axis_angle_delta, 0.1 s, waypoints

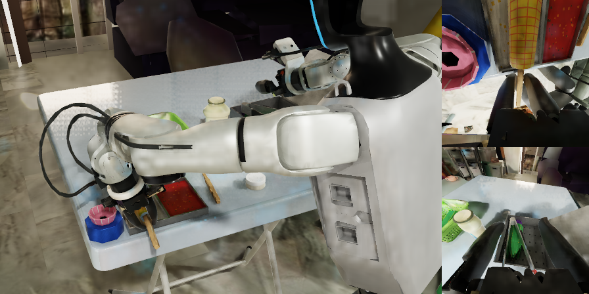R 366 -286 136, 88 -22 -43, -23 -97 4, 66. L 302 146 26, -9 -33 -94, -46 -83 33, 9. Camera -261 594 571, 58 -66 -48, -75 -66 0

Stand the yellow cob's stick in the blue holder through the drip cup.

right position: -1.5 0.6 -2.0; rotation: 0.26 0.92 0.28 18.3; gripper: 7.0
left position: -0.1 0.1 3.4; rotation: -0.46 0.77 -0.45 0.6; gripper: 0.0
